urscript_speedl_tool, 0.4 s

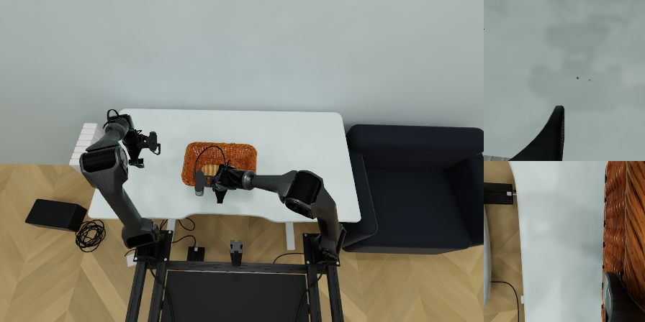R -79 940 374, -19 95 26, 3 -26 97, 13. L -400 927 499, 0 100 -2, 18 -2 -98, 87. Camera 1084, 1 89 46, 100 -2 0

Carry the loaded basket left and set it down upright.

speedl(in_tool([0.132, -0.003, 0.040, 0.00, 0.00, 0.00]), a=5) # right
rq_move(255) # right
speedl(in_tool([0.000, 0.000, 0.000, 0.00, 0.00, 0.00]), a=5) # left
rq_move(33) # left
